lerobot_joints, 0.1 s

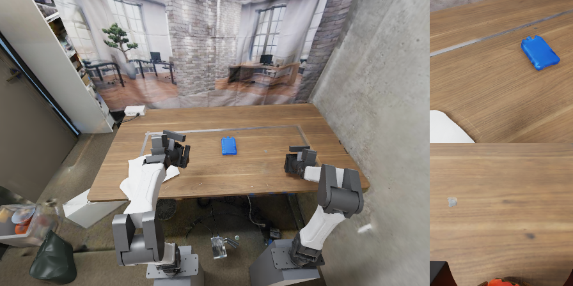R joints -18 104 49 15 -14 -10, 418 -355 20, 78 -1 -63, -2 -100 -1, 37. L joints 2 84 67 -25 22 17, 394 212 183, 71 -35 -61, -43 -90 1, 60. Camera -113 77 861, 66 -3 -75, -6 -100 -2
{"right_j1.pos": -18.2, "right_j2.pos": 104.2, "right_j3.pos": 49.2, "right_j4.pos": 14.6, "right_j5.pos": -13.7, "right_j6.pos": -10.4, "right_grip.pos": 50, "left_j1.pos": 2.2, "left_j2.pos": 83.9, "left_j3.pos": 67.3, "left_j4.pos": -25.0, "left_j5.pos": 22.1, "left_j6.pos": 17.4, "left_grip.pos": 81}

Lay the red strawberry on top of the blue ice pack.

{"right_j1.pos": -15.6, "right_j2.pos": 98.5, "right_j3.pos": 56.0, "right_j4.pos": 1.9, "right_j5.pos": -11.0, "right_j6.pos": -8.1, "right_grip.pos": 0, "left_j1.pos": 2.2, "left_j2.pos": 83.9, "left_j3.pos": 67.3, "left_j4.pos": -25.0, "left_j5.pos": 22.1, "left_j6.pos": 17.4, "left_grip.pos": 83}
